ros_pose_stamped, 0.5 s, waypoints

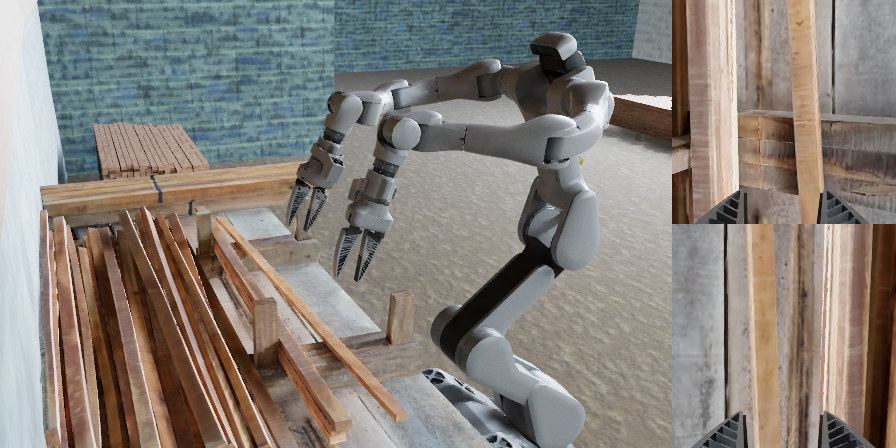R 553 -88 253, 41 0 -91, 91 2 41, 44. L 553 264 254, 34 0 -94, -94 0 -34, 44. Base. Camera 1110 1626 908, -34 -88 -34, -93 36 0
right_pose: {position: {x: 0.5533, y: -0.0879, z: 0.2534}, orientation: {x: 0.685, y: 0.698, z: 0.146, w: 0.148}}
right_gripper: {position: 0.0444}
left_pose: {position: {x: 0.5528, y: 0.2645, z: 0.2542}, orientation: {x: -0.696, y: 0.696, z: -0.122, w: 0.125}}
left_gripper: {position: 0.0441}
base: {forward: 0.0000, left: 0.0000, turn_left: 0.000}

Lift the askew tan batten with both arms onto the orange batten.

right_pose: {position: {x: 0.5533, y: -0.0878, z: 0.2532}, orientation: {x: 0.684, y: 0.699, z: 0.146, w: 0.148}}
right_gripper: {position: 0.0451}
left_pose: {position: {x: 0.5527, y: 0.2645, z: 0.2541}, orientation: {x: -0.697, y: 0.696, z: -0.122, w: 0.124}}
left_gripper: {position: 0.0454}
base: {forward: 0.0252, left: -0.0015, turn_left: 0.000}
